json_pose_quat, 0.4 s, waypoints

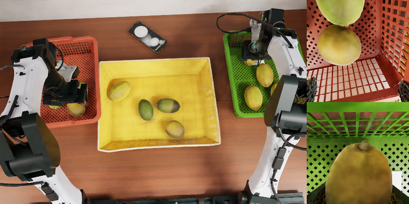R 529 -355 52, 35 -7 -94, -3 -100 6, 55. L 342 285 111, -12 -15 -98, -7 -99 16, 84. Camera 41 24 898, 35 0 -94, -4 -100 -1
{"right": {"position": [0.529, -0.355, 0.052], "rotation": [0.031, 0.984, -0.012, 0.176], "gripper": 0.055}, "left": {"position": [0.342, 0.285, 0.111], "rotation": [0.076, 0.995, -0.037, -0.058], "gripper": 0.084}}

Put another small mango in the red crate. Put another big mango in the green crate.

{"right": {"position": [0.516, -0.358, 0.025], "rotation": [0.042, 0.988, -0.017, 0.147], "gripper": 0.077}, "left": {"position": [0.330, 0.235, 0.141], "rotation": [0.054, 0.998, -0.009, -0.044]}}
